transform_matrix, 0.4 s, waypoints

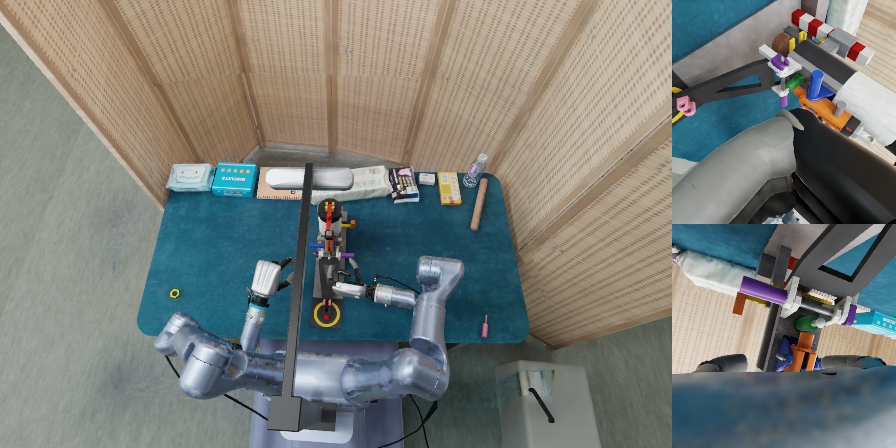R 358 -44 179, 92 22 -31, -30 92 -24, 58, tips -12 92 131, -22 138 148, -29 85 92, -45 83 82, -60 78 70. L 321 107 218, 50 -69 -52, 70 -3 71, 29, tips -2 93 115, 16 118 144, 19 65 66, 34 65 59, 50 71 53. Camera -83 -48 1322, 46 2 -89, 5 -100 0
right matrix: -0.237 -0.304 0.923 0.358 -0.316 0.922 0.222 -0.044 -0.919 -0.239 -0.315 0.179; gripper: 0.058; thumb: -0.012 0.092 0.131; index: -0.022 0.138 0.148; middle: -0.029 0.085 0.092; ring: -0.045 0.083 0.082; little: -0.060 0.078 0.070
left matrix: 0.505 0.700 0.504 0.321 0.726 -0.028 -0.688 0.107 -0.468 0.713 -0.522 0.218; gripper: 0.029; thumb: -0.002 0.093 0.115; index: 0.016 0.118 0.144; middle: 0.019 0.065 0.066; ring: 0.034 0.065 0.059; little: 0.050 0.071 0.053

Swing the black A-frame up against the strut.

right matrix: 0.026 -0.403 0.915 0.346 -0.455 0.810 0.370 -0.064 -0.890 -0.425 -0.162 0.148; gripper: 0.084; thumb: -0.013 0.087 0.136; index: -0.021 0.145 0.148
left matrix: 0.500 0.702 0.507 0.322 0.728 -0.024 -0.685 0.109 -0.469 0.712 -0.523 0.217; gripper: 0.035; thumb: -0.002 0.094 0.114
